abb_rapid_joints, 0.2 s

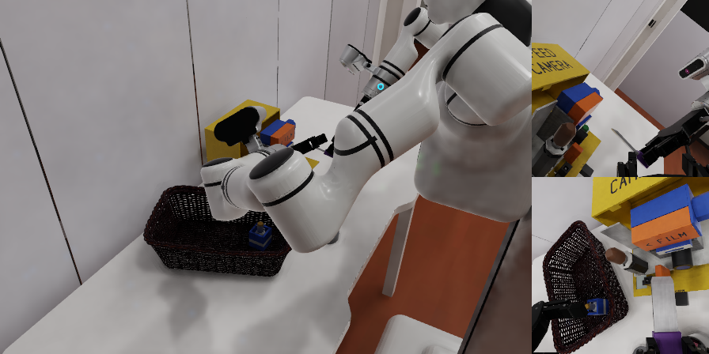R joints 49 59 10 122 9 -21 -48, 281 -82 154, 32 56 -76, -1 -80 -60, 29. L joints -32 -78 -39 -70 21 -56 77, 301 16 212, 1 -96 -30, -78 -20 60, 56. Camera -50 783 731, 42 -70 -58, -86 -51 0
T_ROB_R: MoveAbsJ [48.5,59.2,9.8,122.4,8.6,-20.9,-48.0], vmax, fine, tool0;
T_ROB_R: g_MoveTo 29.5;
T_ROB_L: MoveAbsJ [-32.3,-78.3,-39.3,-70.4,20.9,-55.8,77.0], vmax, fine, tool0;
T_ROB_L: g_MoveTo 55.6;

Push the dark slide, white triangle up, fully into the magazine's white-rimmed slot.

T_ROB_R: MoveAbsJ [61.9,64.3,5.4,126.2,18.0,-36.5,-47.2], vmax, fine, tool0;
T_ROB_R: g_MoveTo 0.0;
T_ROB_L: MoveAbsJ [-32.7,-75.2,-39.7,-75.6,25.0,-51.9,80.7], vmax, fine, tool0;
